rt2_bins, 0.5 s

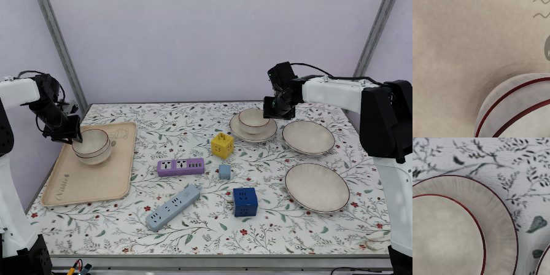R 541 -200 103, 61 7 -79, -2 -99 -10, 44. L 429 475 87, 26 -6 -96, 10 -99 9, 33. Camera -199 12 654, 75 3 -66, 1 -100 -2

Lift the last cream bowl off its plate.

0 138 129 111 128 128 128 136 120 130 157 128 128 128 146
